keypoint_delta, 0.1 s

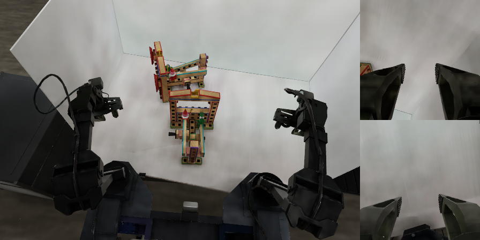R 419 743 388, 7 98 18, 92 1 -40, 55. L -280 753 446, 3 98 18, -97 7 -24, 41. Camera 996, 1 87 50, 100 -1 0

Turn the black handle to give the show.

R500500500496500502504500498 L491489498479495507489502505
